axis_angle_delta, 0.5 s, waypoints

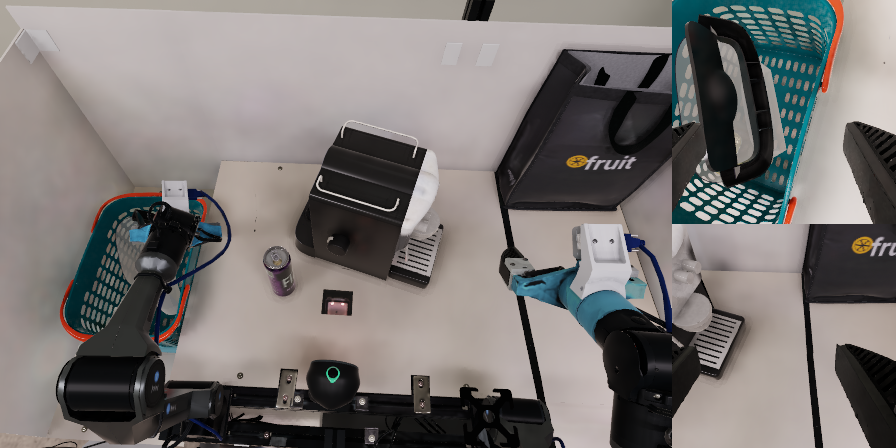R 206 -291 493, 79 -3 -62, 1 -100 5, 93. L 315 381 292, 39 35 -85, 25 -93 -27, 92. Camera -93 28 1072, 51 2 -86, 5 -100 1

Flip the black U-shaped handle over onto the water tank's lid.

right position: 0.0 0.0 0.0
left position: 1.7 3.9 0.5; rotation: 0.63 0.35 0.69 11.9; gripper: 9.3
